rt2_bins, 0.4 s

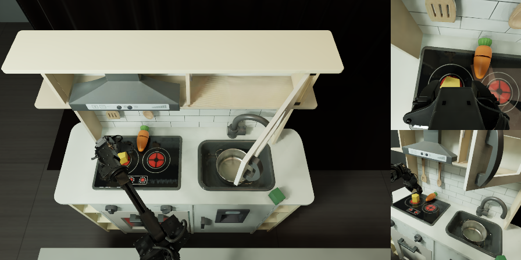R 388 219 73, 47 2 -88, 6 -100 1, 50. Camera 0 0 837, 51 -2 -86, -3 -100 0

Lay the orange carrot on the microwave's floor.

0 145 109 128 129 81 105 0
